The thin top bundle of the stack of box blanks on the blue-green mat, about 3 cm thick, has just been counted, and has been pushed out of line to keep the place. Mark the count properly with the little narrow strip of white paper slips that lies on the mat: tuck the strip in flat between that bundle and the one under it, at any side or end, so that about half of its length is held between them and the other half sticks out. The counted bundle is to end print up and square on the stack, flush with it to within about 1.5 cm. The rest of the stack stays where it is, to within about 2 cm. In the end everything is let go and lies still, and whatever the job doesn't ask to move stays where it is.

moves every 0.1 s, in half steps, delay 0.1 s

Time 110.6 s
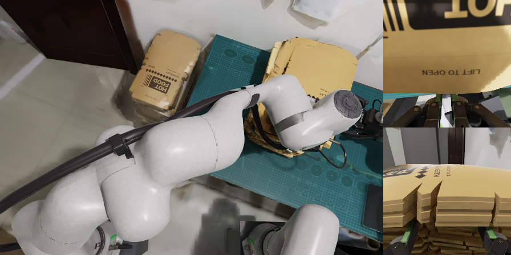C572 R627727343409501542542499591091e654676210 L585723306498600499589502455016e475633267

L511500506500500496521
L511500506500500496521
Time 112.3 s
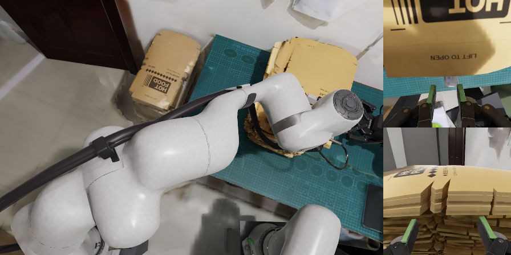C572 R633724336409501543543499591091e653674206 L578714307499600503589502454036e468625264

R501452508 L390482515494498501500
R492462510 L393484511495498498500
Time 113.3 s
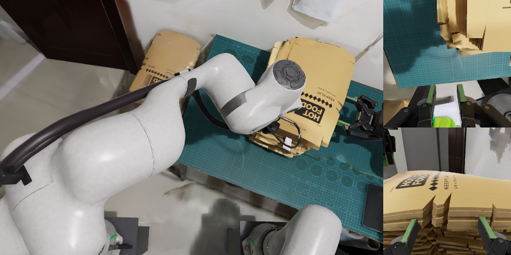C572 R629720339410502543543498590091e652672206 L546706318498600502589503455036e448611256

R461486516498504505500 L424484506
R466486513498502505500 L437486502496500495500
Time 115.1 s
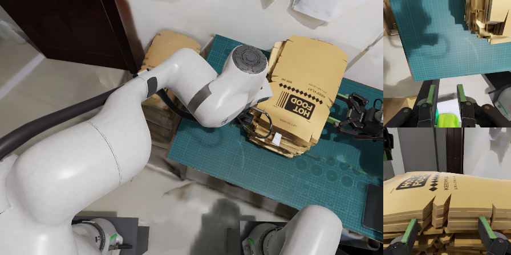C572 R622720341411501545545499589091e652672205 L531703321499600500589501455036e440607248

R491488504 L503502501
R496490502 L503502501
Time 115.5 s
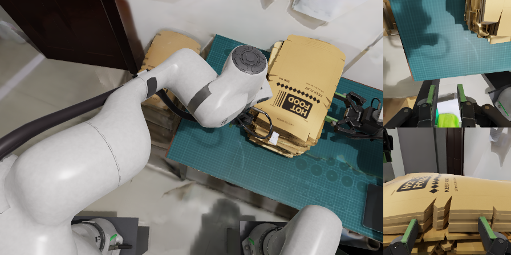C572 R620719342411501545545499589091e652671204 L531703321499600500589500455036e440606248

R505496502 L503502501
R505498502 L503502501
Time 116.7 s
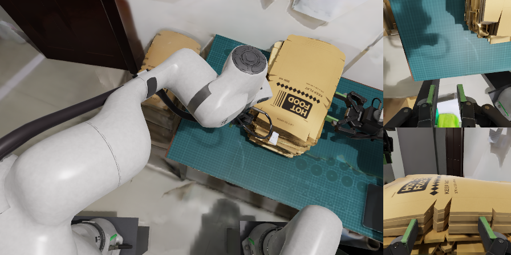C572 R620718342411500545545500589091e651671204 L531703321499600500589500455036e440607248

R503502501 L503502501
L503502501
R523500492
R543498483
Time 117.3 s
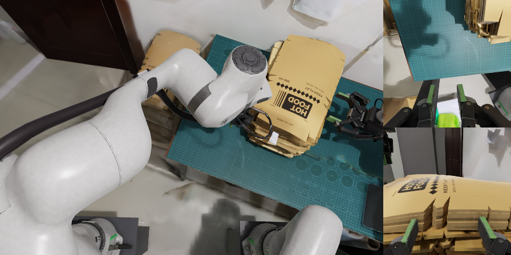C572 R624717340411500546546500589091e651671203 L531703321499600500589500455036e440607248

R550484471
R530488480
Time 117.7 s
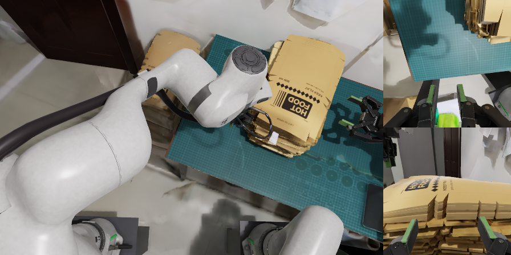C572 R631715337412499547547500588091e651671201 L531703321499600500589500455036e440607248

R515488489
R517488488
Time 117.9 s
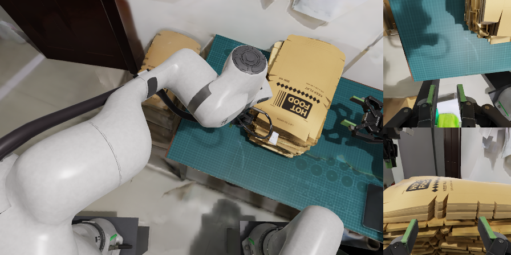C572 R633714336411498546546500589091e650671201 L531703321500600500589500455036e440607248

R517490488
R516490486
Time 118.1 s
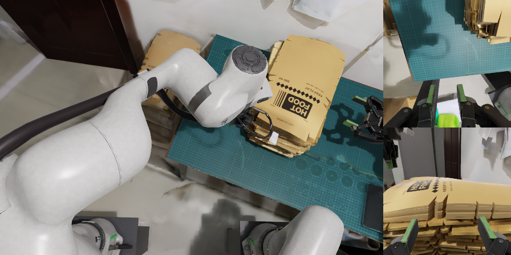C572 R634713336411498546546500589091e650671201 L531703321500600500589500455036e440607248

R514490487
R512492488e498500496
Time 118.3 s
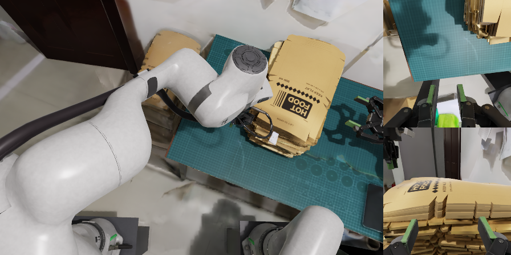C572 R635713335411498546547500589091e650671201 L531703321500600500589500455036e440607248

R507494490e499500498
R501498493498496496500
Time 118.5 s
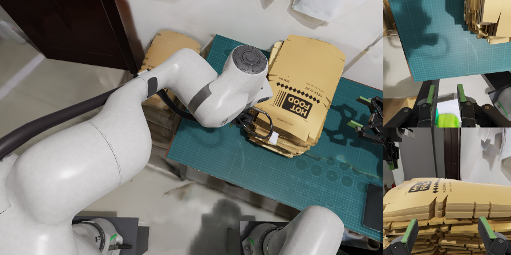C572 R636712335412498547547500588091e650671200 L532703321500600500589500455036e440607248

R498502495498496496500
R498502495498496496500
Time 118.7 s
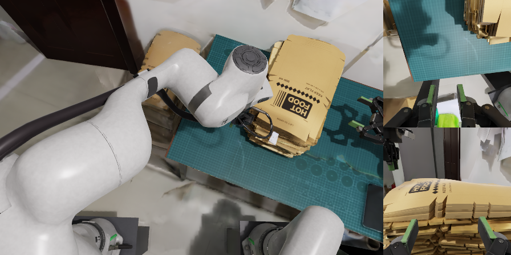C572 R637711335412498547547500588091e650671200 L532703321500600500589500455036e440607248

R498504495498496496500
R498504495498496496500
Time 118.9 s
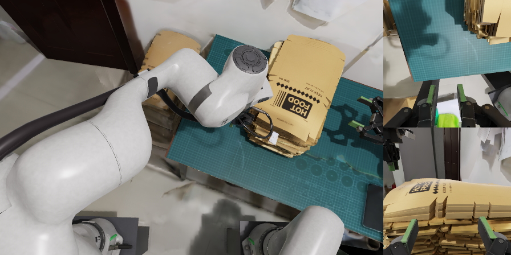C572 R636711335411498546546500589091e650671200 L532703321500600500589500455036e440607248

R498504496
R499504498
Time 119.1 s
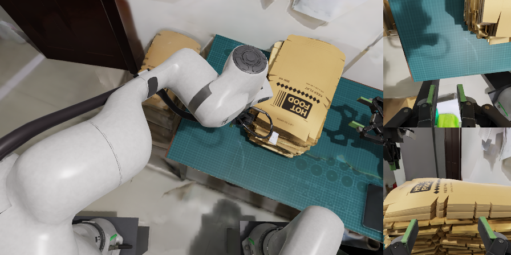C572 R636712334411499545545500589091e650671200 L532703321500600500589500455036e440607248

hold
hold
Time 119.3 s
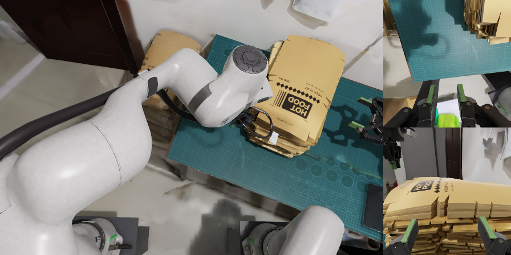C572 R636712334411500545545500589091e650671200 L532703321500600500589500455036e440607248

hold
hold
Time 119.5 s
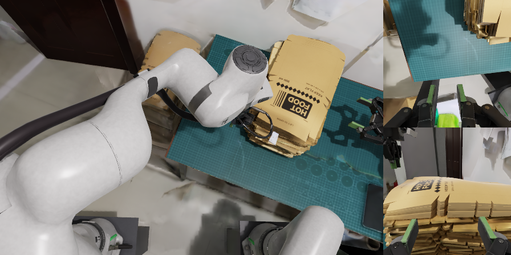C572 R636712334411500545545500589091e650671200 L532703321500600500589500455036e440607248

hold
hold
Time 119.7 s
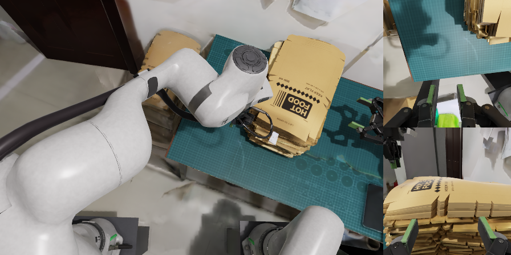C572 R636712334411500545545500589091e650671200 L532703321500600500589500455036e440607248

hold
hold
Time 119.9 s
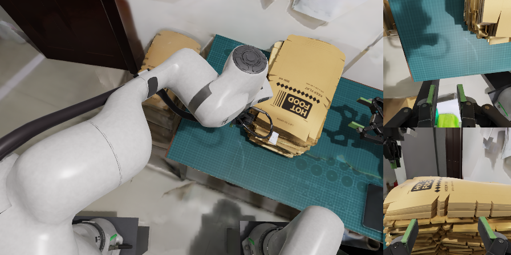C572 R636712334411500545545500589091e650671200 L532703321500600500589500455036e440607248

hold
hold
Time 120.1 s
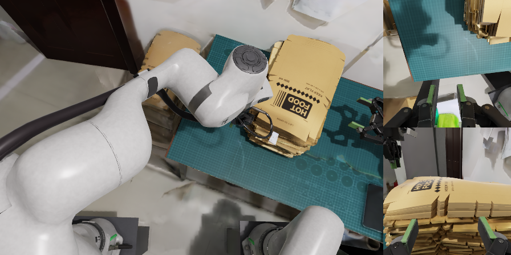C572 R636712334411500545545500589091e650671200 L531703321500600500589500455036e440607248

hold
hold
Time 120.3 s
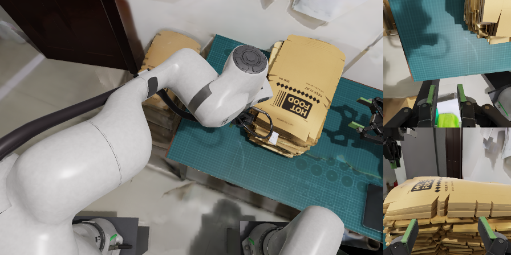C572 R636712334411500545545500589091e650671200 L531703321499600500589500455036e440607248

hold
hold
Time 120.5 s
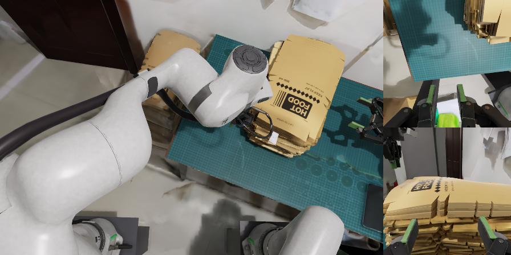C572 R636712334411500545545500589091e650671200 L531703321499600500589500455036e440607248

done
